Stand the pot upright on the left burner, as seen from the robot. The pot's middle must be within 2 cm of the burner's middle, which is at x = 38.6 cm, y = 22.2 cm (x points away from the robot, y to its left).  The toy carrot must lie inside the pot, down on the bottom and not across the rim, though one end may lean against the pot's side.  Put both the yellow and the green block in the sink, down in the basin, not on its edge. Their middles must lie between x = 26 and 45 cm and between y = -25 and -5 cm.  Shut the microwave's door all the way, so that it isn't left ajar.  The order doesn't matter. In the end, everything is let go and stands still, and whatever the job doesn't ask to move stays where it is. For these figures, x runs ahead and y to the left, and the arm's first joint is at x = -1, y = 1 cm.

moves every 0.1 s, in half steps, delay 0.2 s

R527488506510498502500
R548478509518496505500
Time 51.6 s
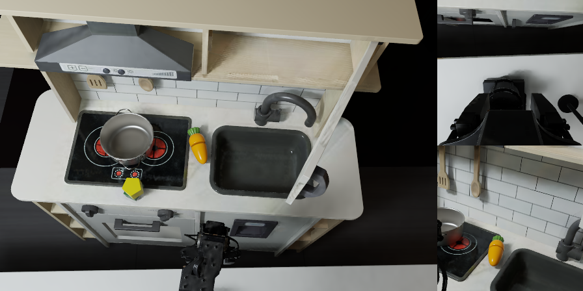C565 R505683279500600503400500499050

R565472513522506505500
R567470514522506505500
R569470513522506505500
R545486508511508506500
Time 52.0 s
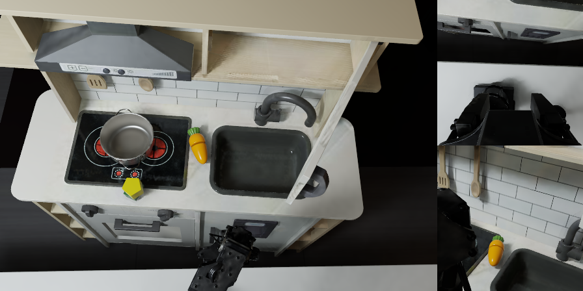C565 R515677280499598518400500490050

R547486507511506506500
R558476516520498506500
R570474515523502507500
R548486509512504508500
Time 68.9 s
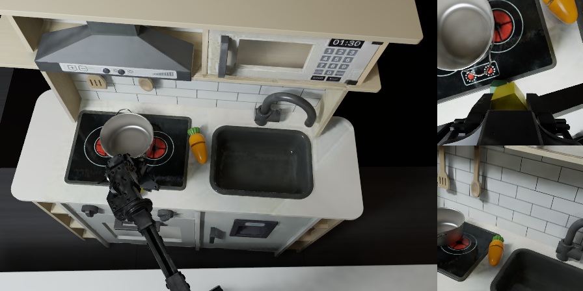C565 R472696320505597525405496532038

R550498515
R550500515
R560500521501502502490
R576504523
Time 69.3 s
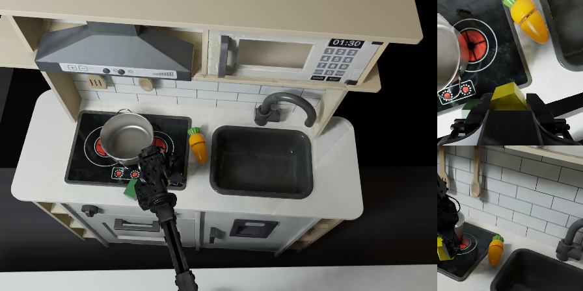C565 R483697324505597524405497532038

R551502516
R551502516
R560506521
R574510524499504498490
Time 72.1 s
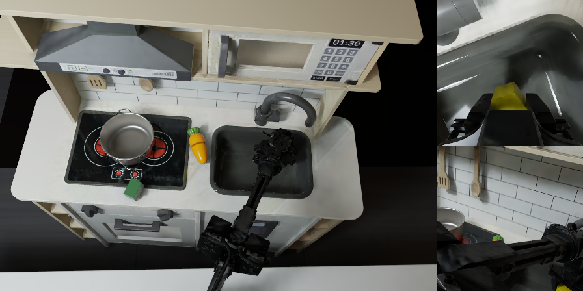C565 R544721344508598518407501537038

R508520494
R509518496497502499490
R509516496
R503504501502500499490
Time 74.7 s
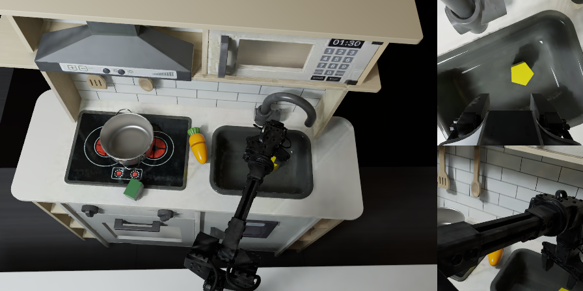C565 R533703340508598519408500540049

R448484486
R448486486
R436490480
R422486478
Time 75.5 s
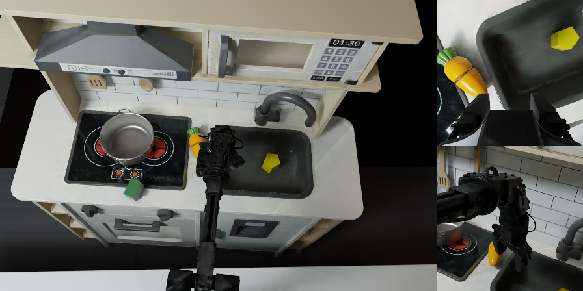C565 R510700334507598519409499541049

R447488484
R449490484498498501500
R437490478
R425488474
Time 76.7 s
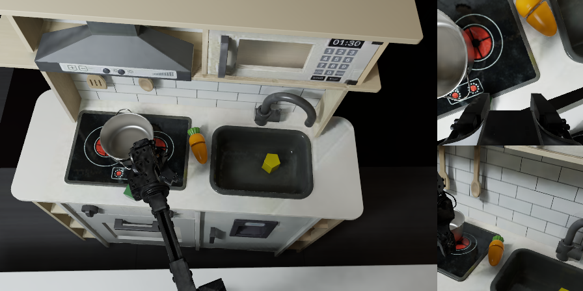C565 R476697323506598516409498541049

R446498483
R469500490
R481512493498498496500
R485518496
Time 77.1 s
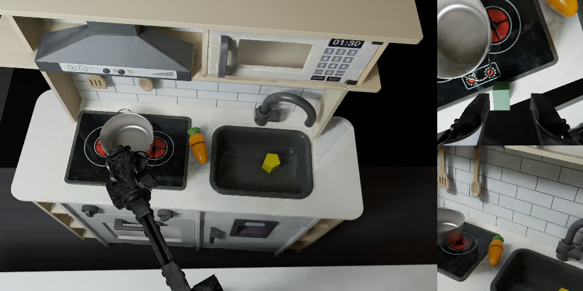C565 R467696320505598517408497540049

R482522495
R485518496
R488516497
R489518496498500496500
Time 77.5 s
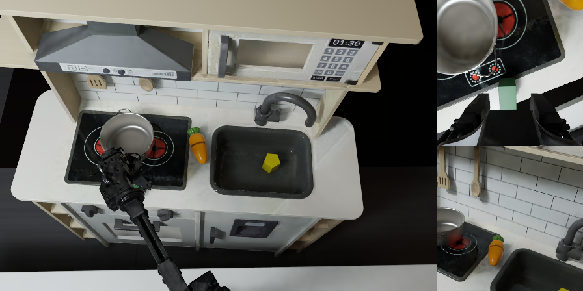C565 R464698320505598518409497540049

R491516495
R494506496
R499496498500500500500
hold
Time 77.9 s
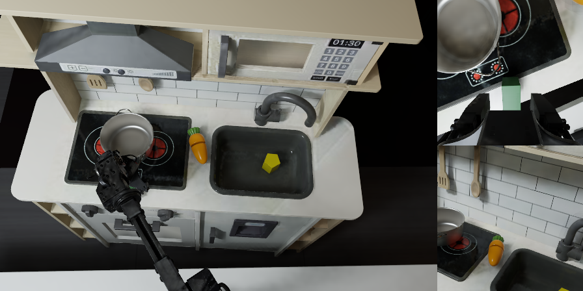C565 R463700319506598517409498541049

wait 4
R503520501
R505542502
R507552501
R504554500
R503536501499500498460
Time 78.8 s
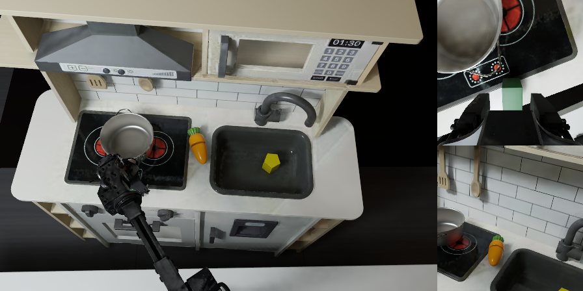C565 R463706319505598518408497540049

R504514500499500498460
R503504501499500498465
R502504499499500498475
R503504501499500498475
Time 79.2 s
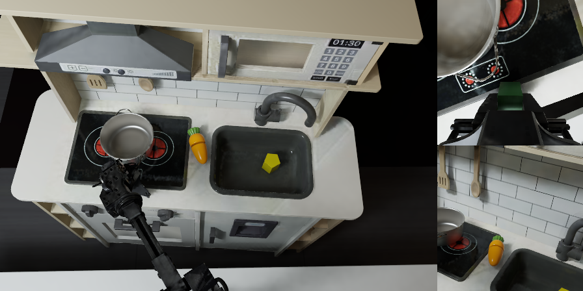C565 R463710319505598518408498540025

R503504503499502498475
R503482501
R504458500
R504444500500500500490
R502434504502500504490
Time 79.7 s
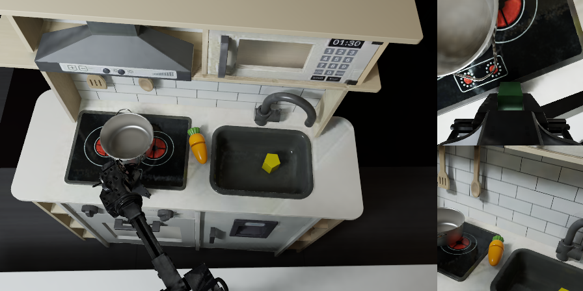C565 R464708318508599515409501541025

R499458503
R499490503503498501490
hold
hold
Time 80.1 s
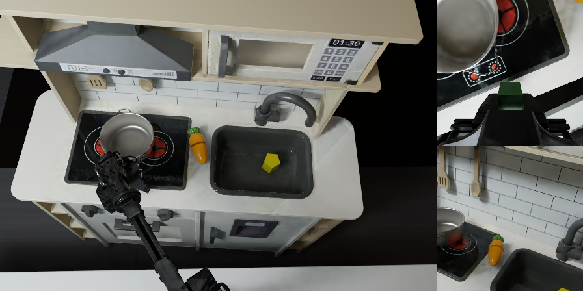C565 R464701319507598517409500542025

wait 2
R527496507500496500490
R556492517500494500490
R572488523501498502490
R576488523501500502490
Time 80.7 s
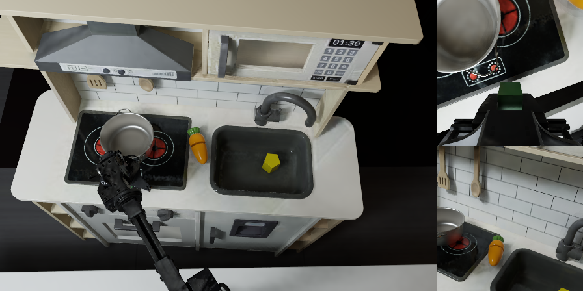C565 R467700321507598517407501536025

R577492520501498502490
R552492514
R552492514503502501490
R563490518503496501490
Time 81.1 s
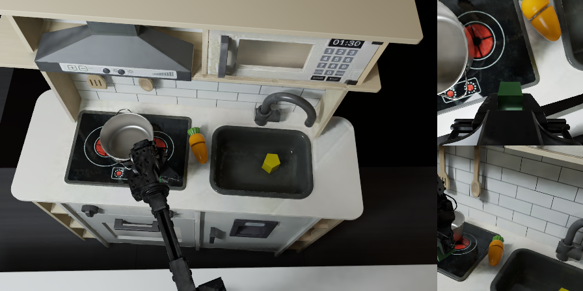C565 R481698325507598517406501534025

R575490521503498501490
R553492516
R552492514501500502490
R561490519501494502490
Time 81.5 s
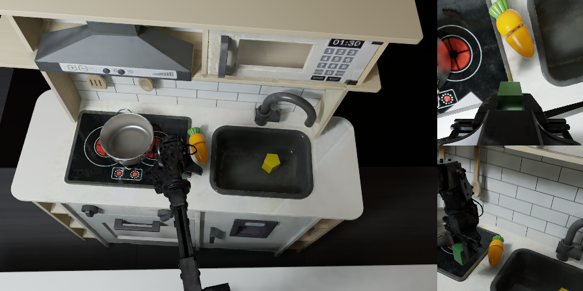C565 R492698327507599516405502530025

R576490523503498501490
R553492516
R553498516498502501490
R562498521498494501490
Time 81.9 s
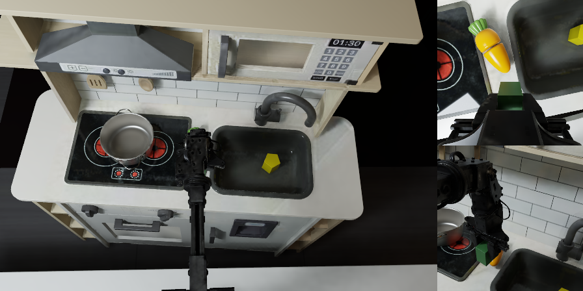C565 R503695330506598518403501525025

R576500523500496500490
R552502514
R547520512499500503490
R555534515499492503490
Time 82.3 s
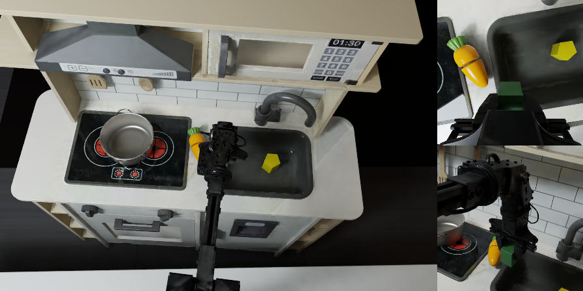C565 R515695334506598519402502521025

R567542518498494501490
R545526513
R525540506498498501490
R519558507500492500490
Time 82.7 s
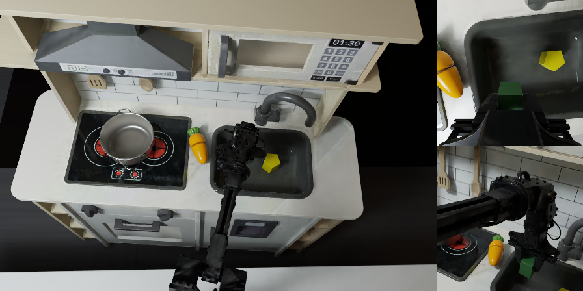C565 R523701336504598517401502514025

R520574504498492501490
R514554498
R507550497497498503490
R504554500
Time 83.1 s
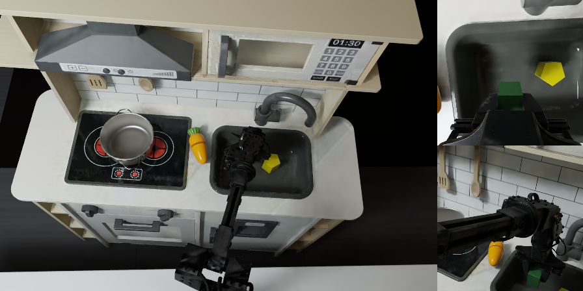C565 R526711339504598518400502508025

R502558495498498501490
R502546495
R503534497496498502490
R505530496
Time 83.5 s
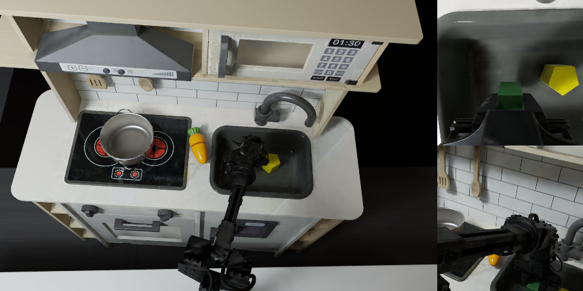C565 R526720339503598520400502505025

R505528496
R504524494
R505522496
R505520496499500503490
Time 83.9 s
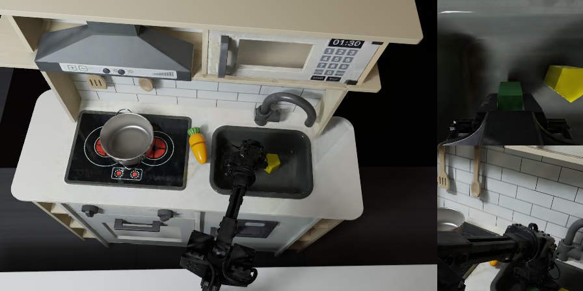C565 R527724339503598519400502504025

R503516497
R502506499
R500500500500500500490
R502502499500500500516
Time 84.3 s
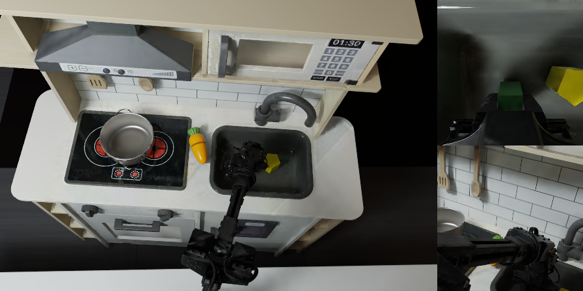C565 R527725339502598520400502503025

R502504499498500501516
R502504499498502501513
R501506497
R501504497
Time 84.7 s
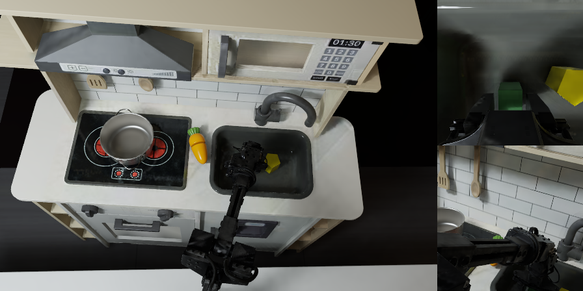C565 R527725339502598520400502503040

hold
R502504499
R502504499
R502504499
R502504499
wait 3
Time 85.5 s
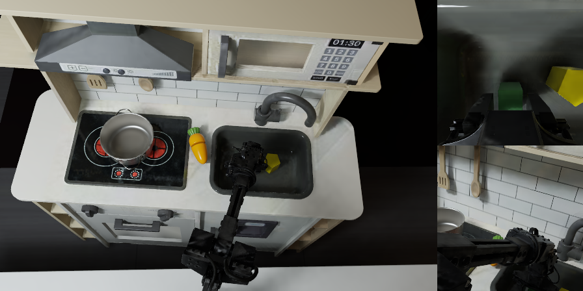C565 R527725339502598519400501503040

hold
R501476497500498500510
R501454497500496500510
R501420488502494499505
R503392483505490498500
R505380476507490497500
R505382472506492499500
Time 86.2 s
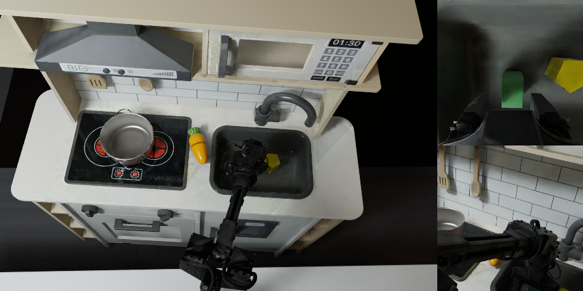C565 R526715336500599514400500498050

R496384471506492499500
R487386475508490499500
R458398490508488499500
R433412502505486498500
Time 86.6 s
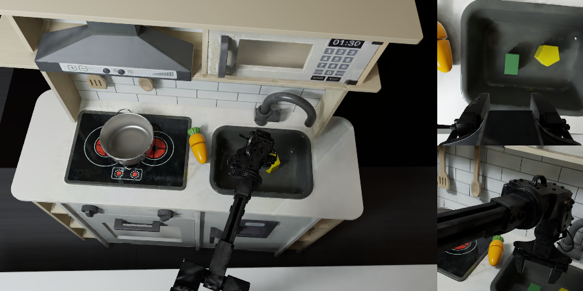C565 R526694330499599515400500493050

R422446517504484498500
R418476528504486498500
R424490525502488499500
R431508533500488500500
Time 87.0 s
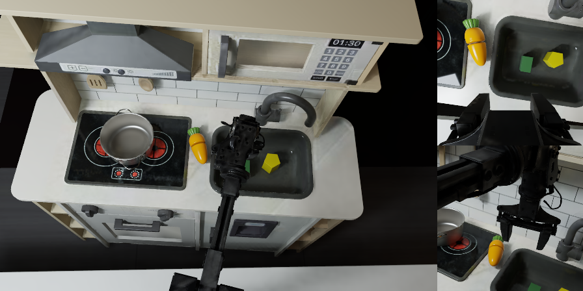C565 R513682332498598519401501485050

R439528540500488500500
R446536542499490498500
R460544542499490498500
R472548541500492500500
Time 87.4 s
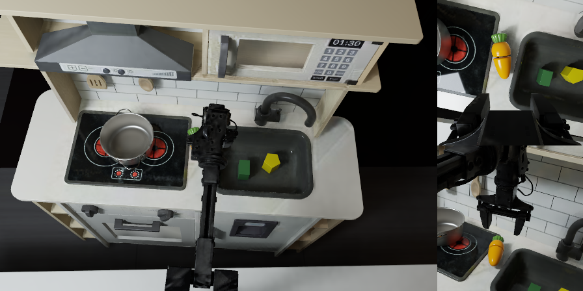C565 R502686338496598517402500479050

R481546535500494500500
R482534528502494499500
R485526524502494499500
R485522520503492501500
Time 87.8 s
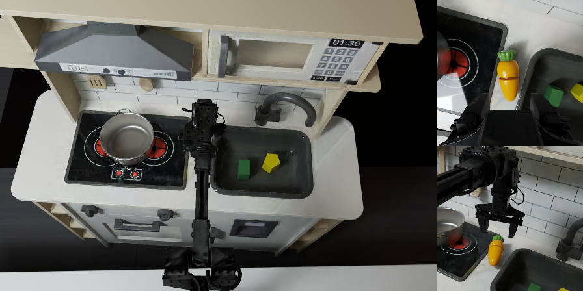C565 R499695345496599517403500476050

R488520516503494501500
R489514514
R490512511
R490510511502494499500
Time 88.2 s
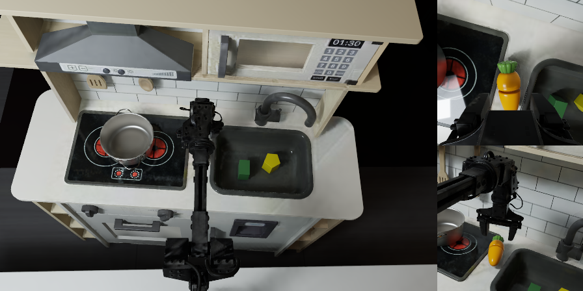C565 R498698349496598518403500475050

R490508511502494499500
R495502504
R504498498499500498500
hold
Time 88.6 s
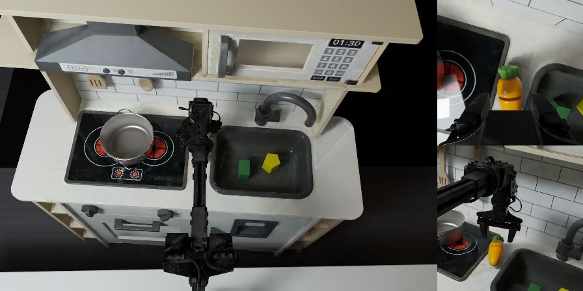C565 R498701350496598517404500474050

hold
R496496502
R496496502
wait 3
R498496501
hold
R500514500
R503530497
R503536497
R502534495
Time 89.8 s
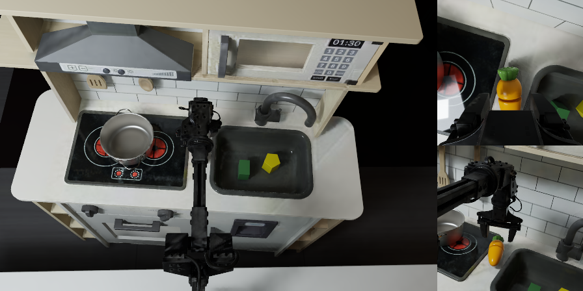C565 R498702351496598519403501474050

R501528497
R501524497
R501522497
R498520496
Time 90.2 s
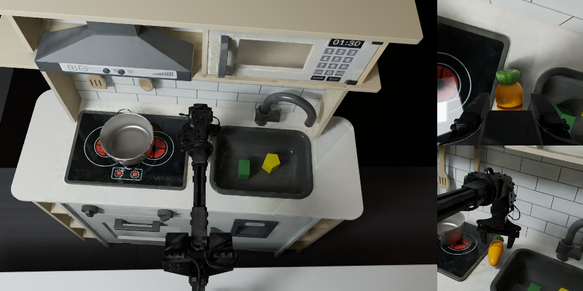C565 R497706351496598519403501474050

R498520496
R499522498
R501522497
R500516496
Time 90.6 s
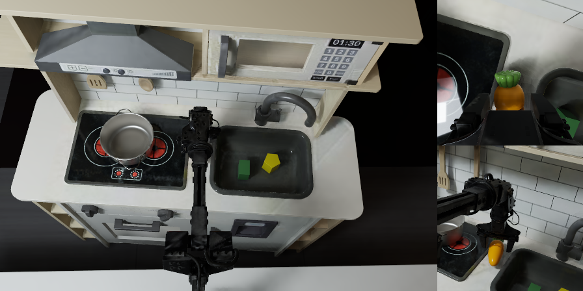C565 R497709351496598520403501474050

R499508498500498500460
R499506498500498500460
R501506497498498501464
R499504498498498501465
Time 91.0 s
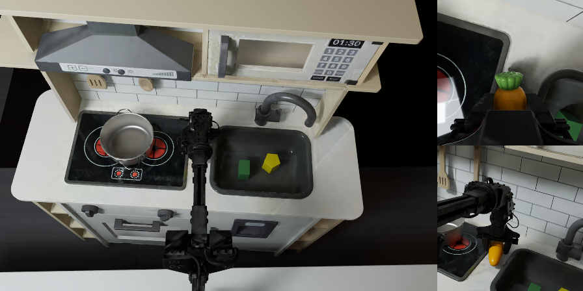C565 R497711351496598520404501474036

R498506496499500498465
R500506496499500498466
R499506498
R501506497
R501506497
R498504496
R498506496
R501506497
R501506497
R498506496
R501506497
R501506497
R498506496
R499506498
R499506498
R501506497
R498506496
R498506496
R499504498
R499504498
R498504496
R501506497
R501504497
R499504498
R499504498
R499504498
R498504496
R501478497
R499452498501498502490
R484420498505498502490
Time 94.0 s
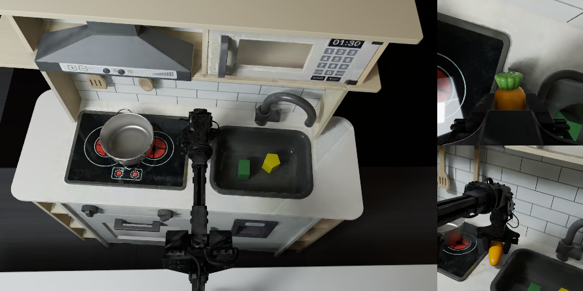C565 R497711351496598519404501473035

R467394504512498501490
R449408503512498503490
R431440502510496502490
R424458501507494501490
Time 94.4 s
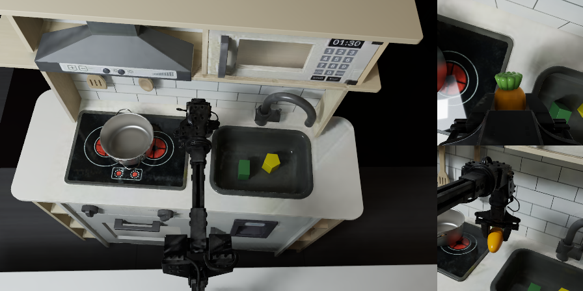C565 R494696350495598521404501473035

R448472501505496502490
R447486500504496500490
R436490500
R419490501504496500490
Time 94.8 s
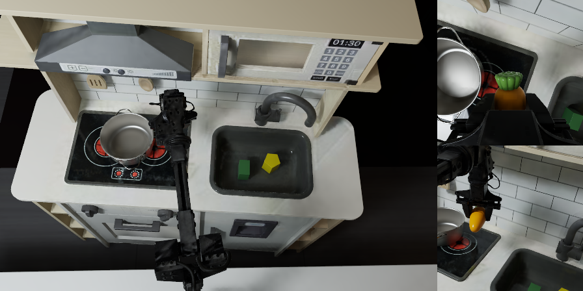C565 R483690351493597525404500472035

R440496498
R442502498502496499490
R437502502
R432504500503498501490
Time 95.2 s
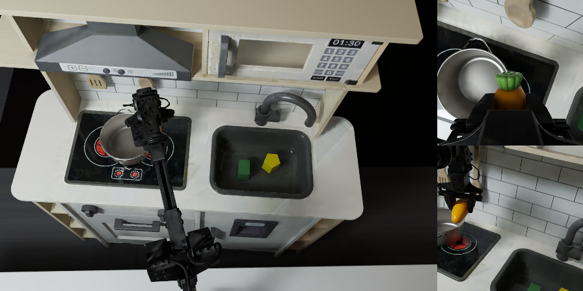C565 R471689351492596527404500471035

R440506498
R458514499502496499490
R473520499
R479522498502498499490
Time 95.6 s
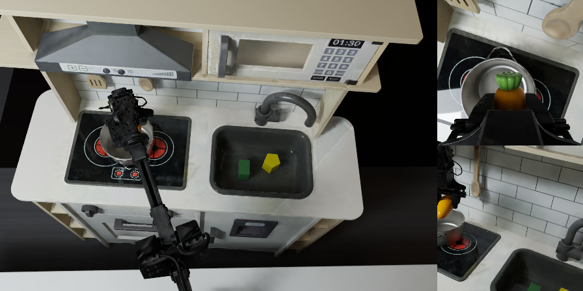C565 R460691351491596528405500470035

R482516499
R488518497
R488514497
R488512497502500499490
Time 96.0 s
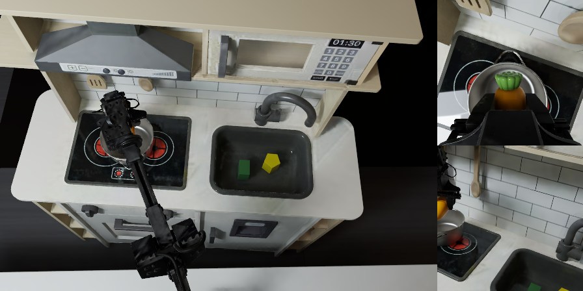C565 R457693352490595530405500469035

R493502499
R499492498503500501490
R502492499
R499494498
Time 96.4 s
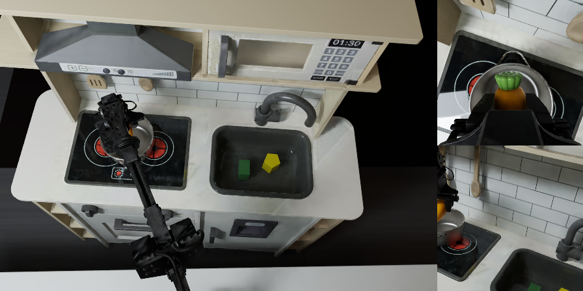C565 R456694352491595531405501469035

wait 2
R504518498
R508538499
R508548499
R506544499
R504534498
R504530498
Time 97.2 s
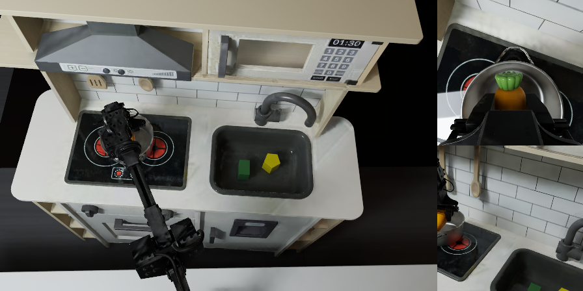C565 R456704352490595531405500468035

R506524499
R506522499497502499490
R505516502
R508518503
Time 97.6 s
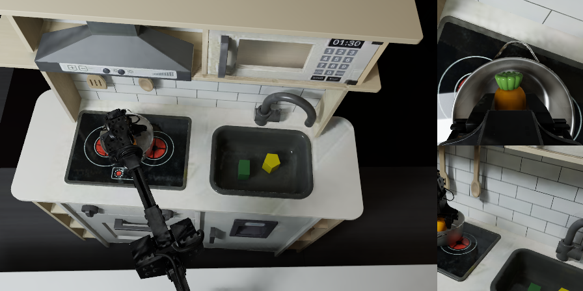C565 R456708351490594531405500468035

R510516502
R504506500
R498500496500500500490
R500502496499500498514
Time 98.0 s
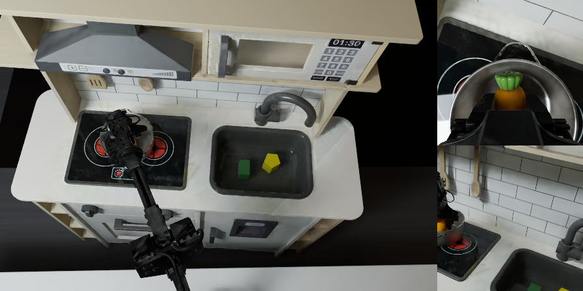C565 R455708352489594532405500468035

R504504498497500499512
R504504498497500499509
hold
hold
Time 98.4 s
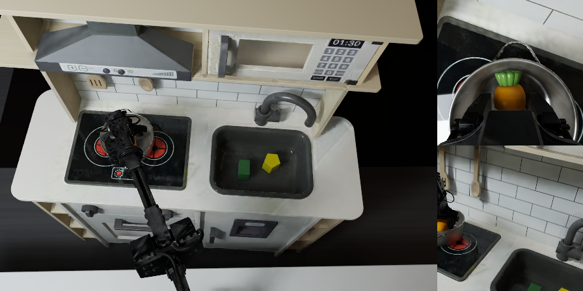C565 R455708352489594532405500468045

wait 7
R500474500502502504500
R500450500501502506500
R514420498500502509500
R528394498504506514500
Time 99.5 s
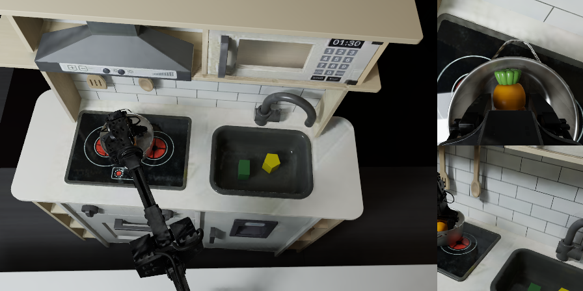C565 R456708351491595529405500469045

R553420496507506515485
R566460495506504513485
R564476496504506509492
R550486493502504505500
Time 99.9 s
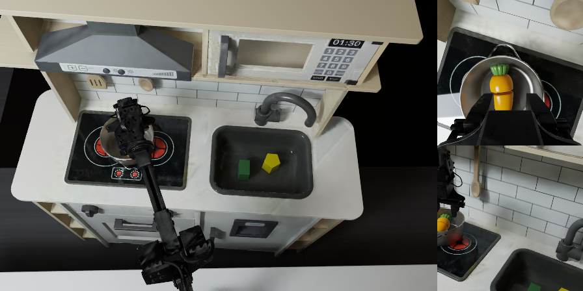C565 R464694350483594530404492472032

R528500498504502505500
R515512504502502505500
R511516504500502504500
R509512505
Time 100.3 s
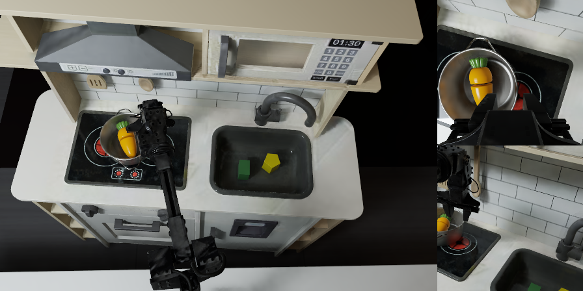C565 R471696350481593530404489474031

R506512504502502504500
R503510503
R505510502
R501498502
